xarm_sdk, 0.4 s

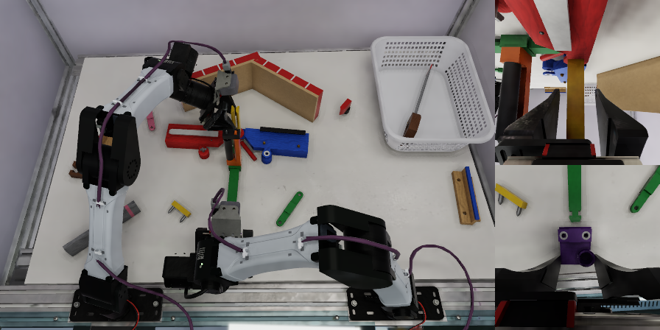R 100 60 27, 64 -4 -77, -6 -100 0, 69. L 438 48 90, -7 -86 -51, 100 -7 0, 50. Camera -177 -14 929, 50 3 -87, 0 -100 -3
right.set_servo_cartesian([99.8, 60.1, 27.2, 179.9, -39.8, -3.4])
right.set_gripper_position(663)
left.set_servo_cartesian([438.4, 47.6, 89.7, -179.7, 59.5, 86.0])
left.set_gripper_position(474)

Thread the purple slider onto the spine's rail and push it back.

right.set_servo_cartesian([99.5, 60.1, 27.0, 179.9, -39.7, -3.4])
right.set_gripper_position(264)
left.set_servo_cartesian([442.7, 42.0, 72.0, -181.1, 60.3, 85.3])
left.set_gripper_position(481)
